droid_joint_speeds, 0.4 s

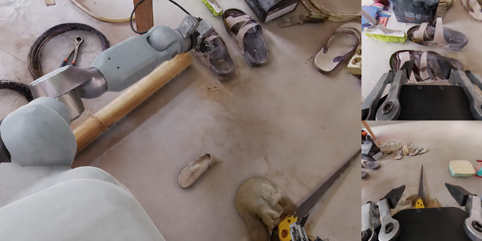R joints -91 66 21 115 21 -25 9, 418 -209 229, 81 12 -58, 14 -99 0, 101. L joints 50 -57 -16 -53 -33 20 7, 591 460 79, 70 3 -72, 5 -100 0, 60. Camera 118 12 1202, 18 23 -96, 80 -60 0

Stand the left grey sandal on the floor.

[0.00, 0.00, 0.00, 0.00, 0.00, 0.00, 0.00, 0.00, -0.01, 0.00, 0.01, 0.02, 0.01, -0.01, 0.00, 0.92]
